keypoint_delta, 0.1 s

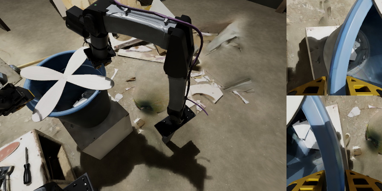R -187 409 429, -26 94 21, 82 10 57, 16. L -428 413 255, -1 85 53, 75 -34 56, 16. Camera 697, -1 84 55, 100 1 0

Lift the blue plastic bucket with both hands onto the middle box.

R499500502516504504490501485 L500498502493507487517497505
